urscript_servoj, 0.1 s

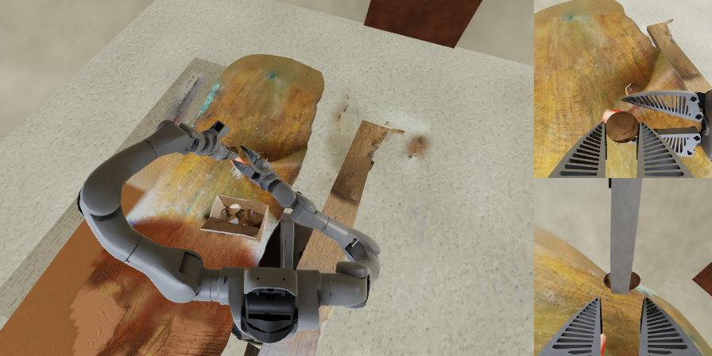R joints -54 -32 -50 -135 5 -54 5, 582 144 156, 73 64 -24, 62 -49 61, 59. L joints -72 49 152 -110 -118 42 -5, 568 174 194, 45 -32 -83, -63 -78 -4, 46. Camera -190 8 1259, 51 1 -86, 3 -100 1
servoj([-0.9380, -0.5541, -0.8650, -2.3491, 0.0947, -0.9401, 0.0837]) # right
rq_move(129) # right
servoj([-1.2530, 0.8621, 2.6613, -1.9248, -2.0514, 0.7358, -0.0888]) # left
rq_move(157) # left

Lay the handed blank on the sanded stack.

servoj([-0.9181, -0.5284, -0.8760, -2.3618, 0.0864, -0.9857, 0.0879]) # right
rq_move(126) # right
rq_move(160) # left
